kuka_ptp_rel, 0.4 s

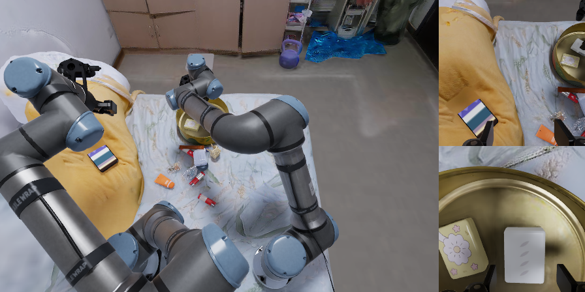R joints -57 -132 -70 -65 86 -23, 721 43 107, 9 -3 -100, 82 -56 9, 64. L joints -44 -53 -110 -85 71 40, 372 323 467, 48 3 -88, 4 -100 -1, 65. Camera -133 -48 1048, 55 0 -83, 1 -100 0

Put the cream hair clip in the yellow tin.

R: PTP_REL {A1 0.07, A2 0.14, A3 -0.22, A4 0.09, A5 0.00, A6 0.08}
R: GRIP(64.9)
L: GRIP(65.2)
